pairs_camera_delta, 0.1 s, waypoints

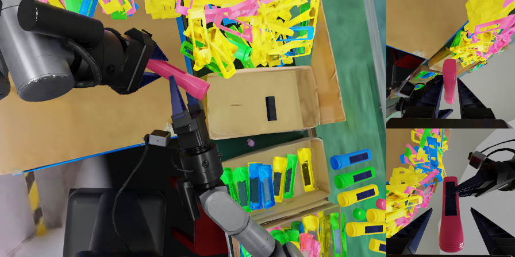R -31 -106 596, -32 -93 -18, -22 26 -94, 98. L -70 -131 595, 44 -13 89, 42 -85 -33, 36. Camera 853, 27 -2 -96

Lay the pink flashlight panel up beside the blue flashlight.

R: position x=+0 y=-1 z=+1 rotation rx=-0.1 ry=+0.1 rz=-0.1 grip=-42 | L: position x=-1 y=-1 z=+0 rotation rx=-0.3 ry=-0.1 rz=+0.0 grip=-17
